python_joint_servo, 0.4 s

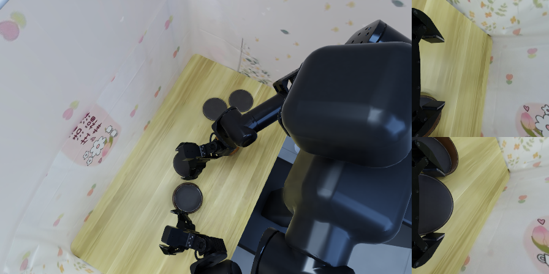R joints -12 -15 62 -92 -31 33 -22, 367 111 80, 57 50 -65, 66 -75 0, 103. L joints 33 65 -35 -118 60 -16 49, 290 329 123, 76 16 -63, 20 -98 0, 107. Camera 185 221 1087, 14 -25 -96, -88 -48 0
right.servo_j([-0.203, -0.262, 1.082, -1.609, -0.548, 0.569, -0.378])
right.gripper.move(0.103)
left.servo_j([0.569, 1.135, -0.619, -2.056, 1.045, -0.277, 0.853])
left.gripper.move(0.107)

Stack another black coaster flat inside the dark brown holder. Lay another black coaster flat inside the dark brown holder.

right.servo_j([-0.201, -0.203, 1.158, -1.567, -0.488, 0.502, -0.357])
right.gripper.move(0.093)
left.servo_j([0.649, 1.215, -0.553, -2.092, 1.148, -0.381, 0.928])
